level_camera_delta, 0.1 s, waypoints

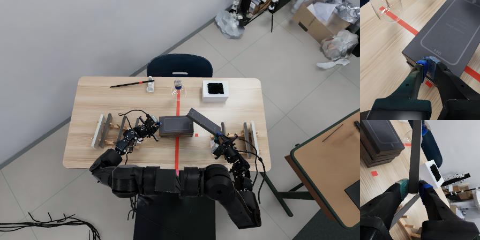R 171 1003 272, -44 32 84, 50 -69 53, 13. L -119 1089 358, 66 56 50, 61 0 -79, 0. Camera 1210, -1 94 33, 100 1 0

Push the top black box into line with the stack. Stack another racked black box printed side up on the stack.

R477503518509483491487 L500500500500500502500
